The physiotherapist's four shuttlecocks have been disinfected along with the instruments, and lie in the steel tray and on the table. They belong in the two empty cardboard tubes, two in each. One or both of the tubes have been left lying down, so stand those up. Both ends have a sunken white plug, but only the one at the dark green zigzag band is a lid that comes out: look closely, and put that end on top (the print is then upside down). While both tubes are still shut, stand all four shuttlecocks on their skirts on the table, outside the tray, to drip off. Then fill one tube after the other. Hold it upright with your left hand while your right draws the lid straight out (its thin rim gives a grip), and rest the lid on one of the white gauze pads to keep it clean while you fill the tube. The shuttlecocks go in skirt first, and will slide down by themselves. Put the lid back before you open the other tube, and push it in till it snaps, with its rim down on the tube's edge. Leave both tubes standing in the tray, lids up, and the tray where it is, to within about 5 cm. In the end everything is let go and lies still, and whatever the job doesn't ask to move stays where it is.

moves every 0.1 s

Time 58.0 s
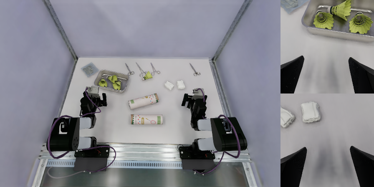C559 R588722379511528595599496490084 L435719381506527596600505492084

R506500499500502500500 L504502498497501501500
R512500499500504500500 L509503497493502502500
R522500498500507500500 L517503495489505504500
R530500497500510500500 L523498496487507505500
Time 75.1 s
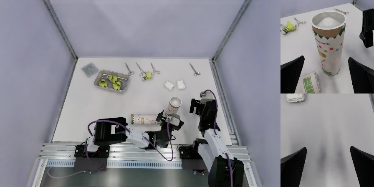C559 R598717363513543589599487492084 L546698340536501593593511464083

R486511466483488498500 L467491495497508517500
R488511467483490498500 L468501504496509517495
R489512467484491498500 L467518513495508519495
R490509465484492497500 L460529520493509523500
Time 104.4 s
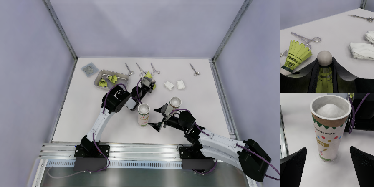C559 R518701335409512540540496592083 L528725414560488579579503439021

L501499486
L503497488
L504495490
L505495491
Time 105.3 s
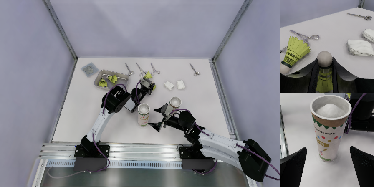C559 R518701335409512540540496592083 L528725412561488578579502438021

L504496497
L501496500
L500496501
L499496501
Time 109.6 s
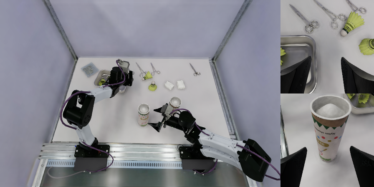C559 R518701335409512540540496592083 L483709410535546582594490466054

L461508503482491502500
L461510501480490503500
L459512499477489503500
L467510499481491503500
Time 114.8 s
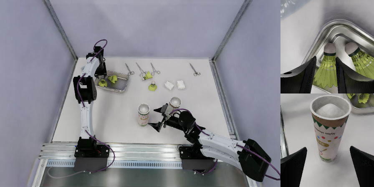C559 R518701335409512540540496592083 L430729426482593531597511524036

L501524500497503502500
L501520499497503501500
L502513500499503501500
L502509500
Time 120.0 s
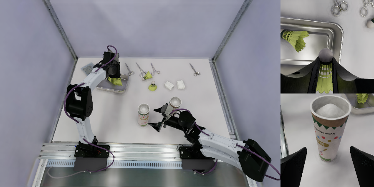C559 R518701335409512540540496592083 L468709414522575562597483485021

L544460503525515489500
L538465501523513490500
L541466499523514490500
L544464499525515489500
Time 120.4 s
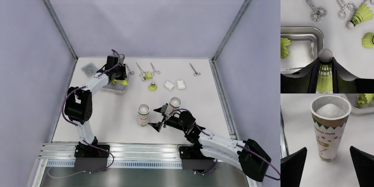C559 R518701335409512540540496592083 L478707412534566567594479473021

L539465499523514490500
L543464497524515489500
L545462497525516488500
L539463497524514489500
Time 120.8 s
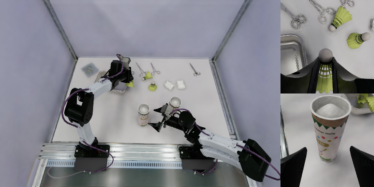C559 R518701335409512540540496592083 L490708409548554569587476458021

L543462495524516489500
L544460494525516488500
L539461496524514489500
L541466492524516488500
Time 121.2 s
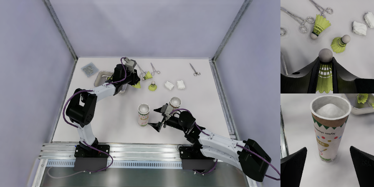C559 R518701335409512540540496592083 L502705406561540568579476443021

L543469491524517488500
L536473493521514489500
L540481491521515490500
L542487489521516490500
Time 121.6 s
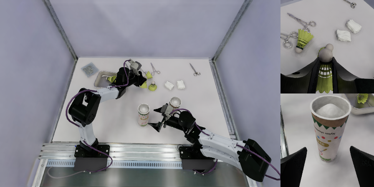C559 R518701335409512540540496592083 L513701403573524564569478430021

L535488491519514491500
L537490488520516491500
L538489487521516490500
L533487489520514490500
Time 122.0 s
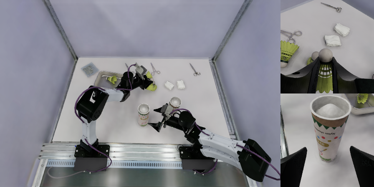C559 R518701335409512540540496592083 L524705400582513556557482420021

L536492486520515490500
L538491485521516489500
L532487489520514489500
L535489490520514490500
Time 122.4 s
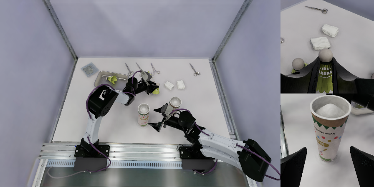C559 R518701335409512540540496592083 L534711395589504545545487412021

L536489490520513489500
L531485494518511490500
L526491495516508491500
L520493498514506492500
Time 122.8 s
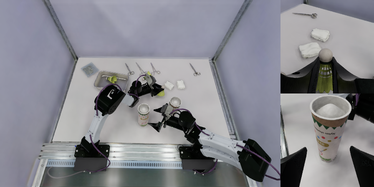C559 R518701335409512540540496592083 L543715393593496536535492407021

L514498502513504493500
L511507500510503495500
L506508499508502496500
L504503498507501496500
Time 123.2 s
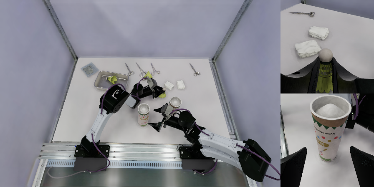C559 R518701335409512540540496592083 L545722393594494534533494406021

L504496500508501496500
L504492501508501496500
L504496501507501497500
L503501500506501497500
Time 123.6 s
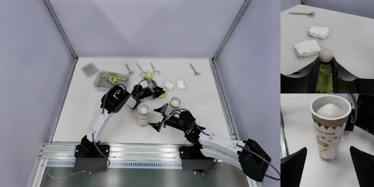C559 R518701335409512540540496592083 L546723394594491533533495406021

L502500499505501498500
L502499499505501498500
L499497498504501499500
L496496497504501499500
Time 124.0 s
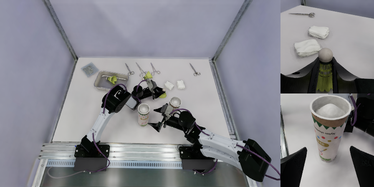C559 R518701335409512540540496592083 L546724394594490533533496406021

L492496496504501499500
L489496494504501499500
L486496494504501498500
L485494496505501498500
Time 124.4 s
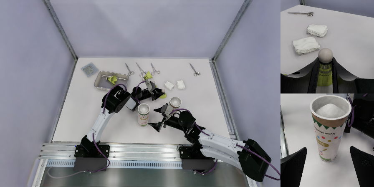C559 R518701335409512540540496592083 L544725392594490532532496405021

L486493496504501498500
L485493497504501499500
L487493498503501499500
L487494500
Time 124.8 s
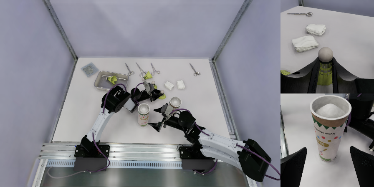C559 R518701335409512540540496592083 L542725390594488531531498405021

L487495501502500500500
L486496501501499500500
L487497502
L489496502
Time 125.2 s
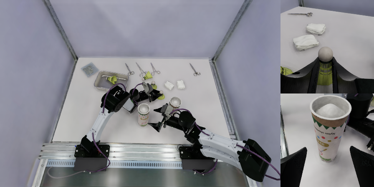C559 R518701335409512540540496592083 L540726389594487530531499405021

L491496503
L492496503
L492496503
L492496503
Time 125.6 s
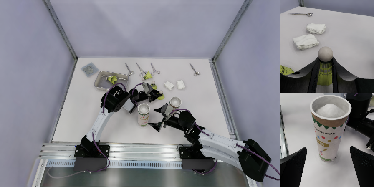C559 R518701335409512540540496592083 L540726389594487531531499405021

L493496503
L496496503
L499496503
L501496501
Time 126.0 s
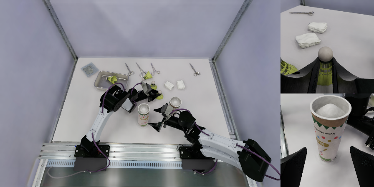C559 R518701335409512540540496592083 L538726390594488531531498405021

L501496501
L501496501
L501497501
L501497501
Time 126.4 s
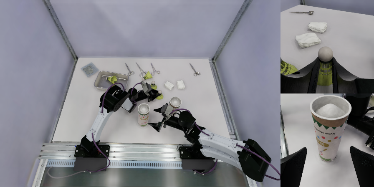C559 R518701335409512540540496592083 L538726390594489531531498405021

L501497501
L501497501
L501497501
L501497501
L501497501
L501497501
L501497500501500500540
L501497500501500500540
L501497500501500500531
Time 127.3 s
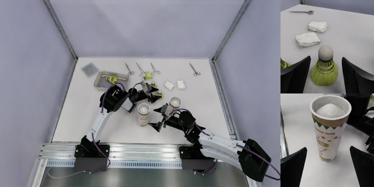C559 R518701335409512540540496592083 L538726390594489531531498405059

L500497500
L500496500
L500496500
L500497500
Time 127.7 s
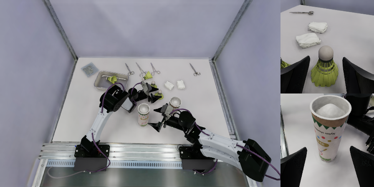C559 R518701335409512540540496592083 L538725390594489531531499405061

L496493499
L493489497
L487481494
L481477492499501501500
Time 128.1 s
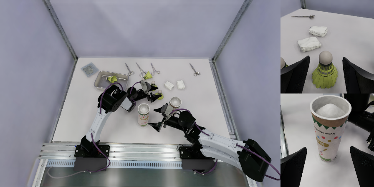C559 R518701335409512540540496592083 L536720389594487531532500405061

L479481495496500501500
L480488498494499502500
L482503500487498503500
L484515499480497505500
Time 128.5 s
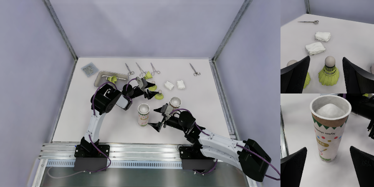C559 R518701335409512540540496592083 L531711390593487534534499406061

L479517501474495506500
L474514504470493506500
L468508507469490505500
L465505511468487505500
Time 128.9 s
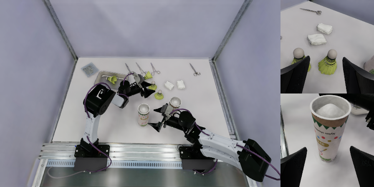C559 R518701335409512540540496592083 L524709392591499541540481410061

L463508510467486505500
L463511509465486505500
L462515509465485505500
L462517509465485504500
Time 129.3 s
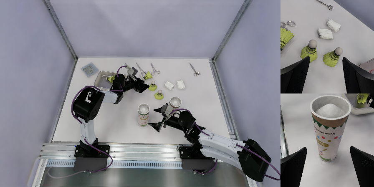C559 R518701335409512540540496592083 L513705396585512552552462423061

L463517509466485503495
L463514510467484502495
L464510512469484501494
L464507513470483501500
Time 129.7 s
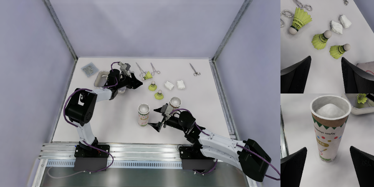C559 R518701335409512540540496592083 L501706399576529559563446445056

L464508512471483500500
L463511511471482500500
L463513510471482500500
L463513510471482500500
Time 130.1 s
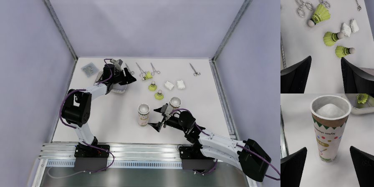C559 R518701335409512540540496592083 L490705404565543562571436470055

L463511511471482500500
L463511510472481499500
L463513510471481499495
L463519508470480499495
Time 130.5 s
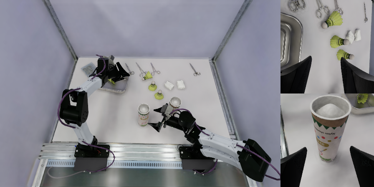C559 R518701335409512540540496592083 L479701409555554564573432496053

L464523509470480499495
L464529509469479499500
L464535508468479499500
L464536507468479499500
